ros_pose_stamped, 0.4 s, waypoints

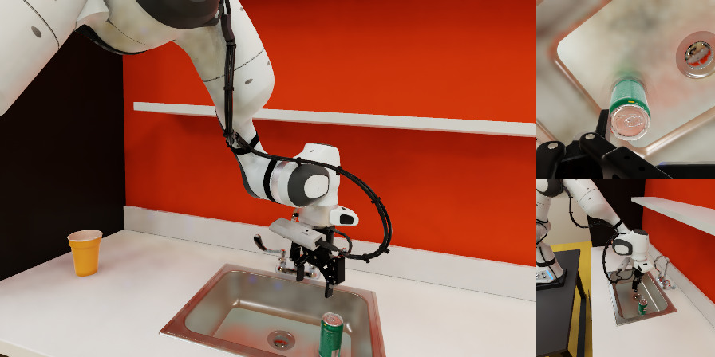R 560 -304 188, -1 -1 -100, 56 83 -1, 88. Camera -95 -358 559, 95 27 -17, 28 -96 6
pose: {position: {x: 0.5602, y: -0.3042, z: 0.1878}, orientation: {x: -0.295, y: -0.955, z: 0.006, w: 0.002}}
gripper: {position: 0.0876}

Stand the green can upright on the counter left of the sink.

pose: {position: {x: 0.5819, y: -0.3522, z: 0.1291}, orientation: {x: -0.295, y: -0.956, z: 0.002, w: 0.002}}
